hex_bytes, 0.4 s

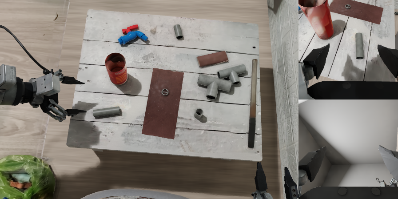R 253 718 82, -17 -28 94, -30 93 23, 85. L -178 883 287, 76 64 12, 16 -1 -99, 79. Camera 1239, 0 95 30, 100 0 0

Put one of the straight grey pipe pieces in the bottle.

8008008008008008001417218A08697F7823821207
